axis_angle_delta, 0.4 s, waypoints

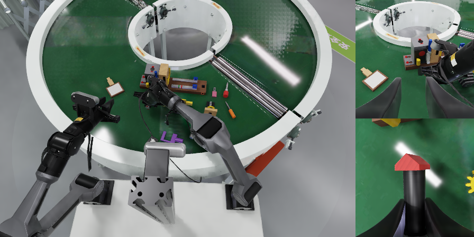R 400 113 60, 34 30 -89, -9 -93 -35, 22. L 254 222 282, 89 -26 -38, -28 -96 0, 27. Camera -145 -39 921, 47 1 -88, 4 -100 1

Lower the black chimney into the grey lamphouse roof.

right position: -2.1 -4.4 4.5; rotation: -0.67 -0.63 0.40 27.2; gripper: 0.0
left rotation: -0.94 -0.22 -0.27 0.1; gripper: 2.8
